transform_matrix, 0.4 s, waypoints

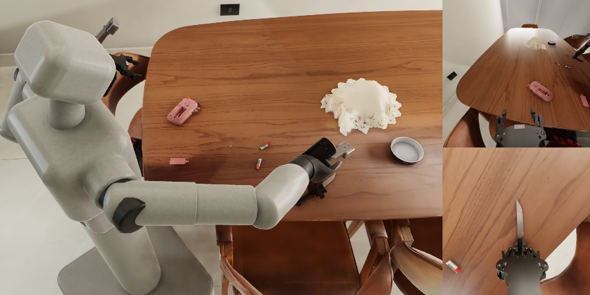R 562 -314 13, 18 -1 -98, -3 -100 0, 13. L 355 425 141, 73 -33 -59, -40 -92 1, 71. Camera -85 -644 1162, 37 46 -81, 78 -62 0
right matrix: 0.984 -0.030 0.177 0.562 -0.029 -1.000 -0.009 -0.314 0.177 0.003 -0.984 0.013; gripper: 0.013
left matrix: 0.550 -0.399 0.734 0.355 -0.228 -0.917 -0.327 0.425 0.804 0.012 -0.595 0.141; gripper: 0.071

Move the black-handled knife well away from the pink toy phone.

right matrix: 0.984 -0.023 0.179 0.564 -0.023 -1.000 -0.002 -0.314 0.179 -0.002 -0.984 0.012; gripper: 0.000
